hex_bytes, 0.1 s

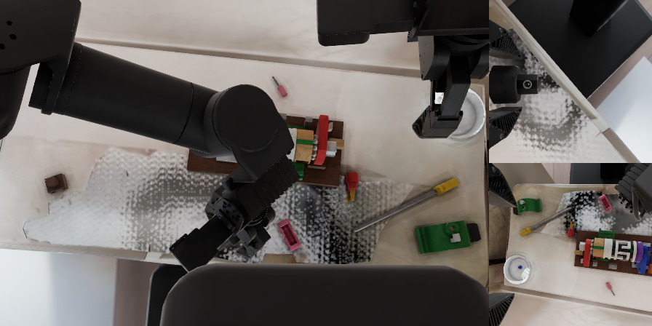R 200 534 209, 10 99 0, 2 0 100, 100. L -25 834 56, -18 97 -17, -69 0 73, 62. Camera 855, 0 98 21, 100 0 0

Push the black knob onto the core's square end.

80080080080080080012880680080480580880BCD3
